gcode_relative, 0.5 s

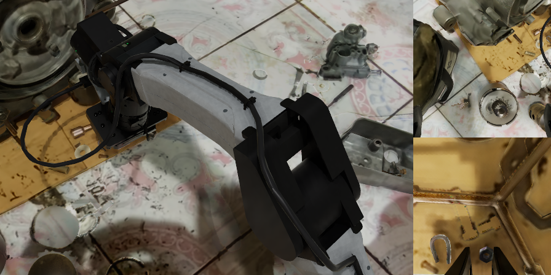R 414 61 18, 18 16 -97, 55 -84 -3, 19. L 275 316 299, 44 -4 -90, -2 -100 3, 98. Camera -9 -5 714, 51 -8 -85, -4 -100 7

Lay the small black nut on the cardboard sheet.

T1 G91 G1 X0.2 Y-0.3 Z-0.9 A0.0 B0.0 C0.0 S18.1
T2 G91 G1 X0.0 Y0.0 Z0.0 A0.0 B0.0 C0.0 S98.2
